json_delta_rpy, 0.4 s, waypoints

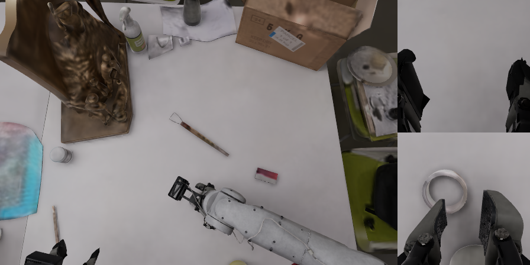R 458 98 56, 18 30 -94, 87 -50 1, 32. L 329 418 242, 75 -16 -64, -22 -98 0, 80. Camera 461 99 940, 25 -1 -97, -3 -100 0

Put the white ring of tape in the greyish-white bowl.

{"right": {"position": {"x": -1.3, "y": -1.8, "z": -36.6}, "rotation": {"roll": -0.1, "pitch": 0.2, "yaw": 0.0}, "grip": 0.25}, "left": {"position": {"x": 0.1, "y": -0.2, "z": 0.1}}}
